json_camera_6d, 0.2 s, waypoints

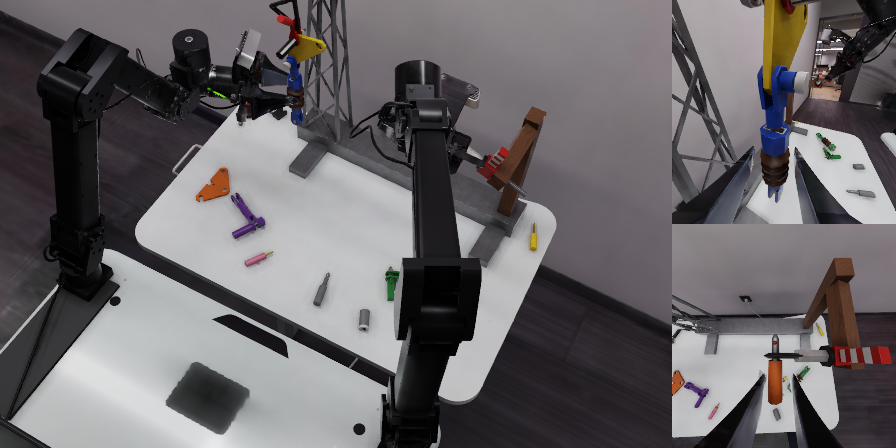R 164 -116 1206, 32 5 95, 85 43 -31, 27. L -77 -235 1357, 99 12 -7, -14 79 -60, 44. Camera 1233, 0 -57 -82
{"right": {"position": [0.164, -0.116, 1.206], "rotation": [0.417, -0.904, -0.095, 0.851, 0.426, -0.307], "gripper": 0.027}, "left": {"position": [-0.077, -0.235, 1.357], "rotation": [0.023, -0.603, -0.798, -0.138, 0.788, -0.600], "gripper": 0.044}}

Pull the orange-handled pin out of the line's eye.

{"right": {"position": [0.163, -0.118, 1.207], "rotation": [0.413, -0.906, -0.095, 0.858, 0.422, -0.295], "gripper": 0.028}, "left": {"position": [-0.077, -0.235, 1.357], "rotation": [0.024, -0.603, -0.797, -0.137, 0.788, -0.601], "gripper": 0.045}}
